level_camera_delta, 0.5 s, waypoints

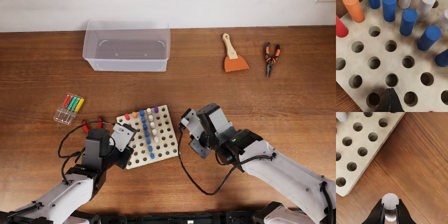R 90 719 200, -32 88 34, 65 -6 76, 12. L -130 765 188, 34 76 55, 86 -1 -52, 0. Camera 794, 1 93 37, 100 -1 0

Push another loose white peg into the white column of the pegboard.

R405507474528480550488 L496509492496500502500
